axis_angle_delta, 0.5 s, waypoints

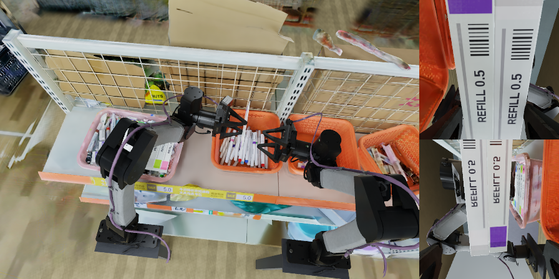R 302 -101 205, 19 98 -2, -4 -1 -100, 82. L 342 -26 207, -12 -99 -7, 4 -7 100, 51. Camera -85 47 909, 47 3 -88, 10 -99 2

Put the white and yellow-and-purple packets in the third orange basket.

right position: -0.1 1.0 0.1; rotation: 0.38 -0.87 0.32 1.4; gripper: 8.2
left position: -0.1 -2.2 0.0; rotation: -0.73 -0.11 -0.67 5.0; gripper: 4.5
